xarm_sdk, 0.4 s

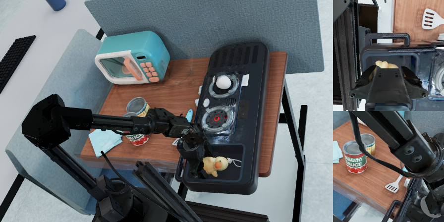R 157 -163 40, -2 3 -100, 100 9 -1, 50. Camera -172 -512 743, 48 52 -71, 34 -85 -40
arm.set_servo_cartesian([157.3, -163.3, 39.8, -179.2, -1.8, 95.0])
arm.set_gripper_position(833)

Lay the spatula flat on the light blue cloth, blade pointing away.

arm.set_servo_cartesian([179.5, -128.2, 86.5, -182.2, -0.1, 66.6])
arm.set_gripper_position(844)
